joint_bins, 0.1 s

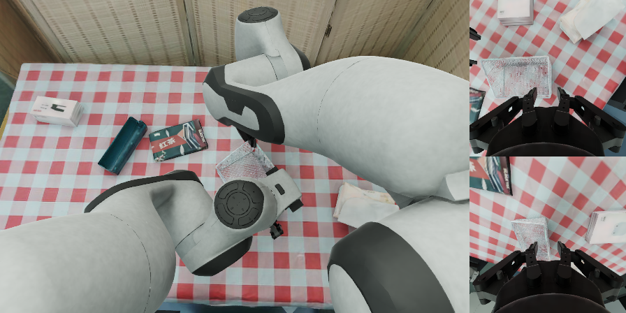R joints 18 18 2 -117 -1 120 -54, 499 -70 146, -23 -9 -97, 49 -87 -3, 45. L joints -7 1 -38 -158 7 174 -41, 320 -77 118, 20 -19 -96, -82 -57 -6, 45. Camera 145 -18 869, 38 2 -92, 3 -100 -1

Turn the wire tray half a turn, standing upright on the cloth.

128 129 128 129 128 128 126 135 122 131 137 129 139 130 119 135
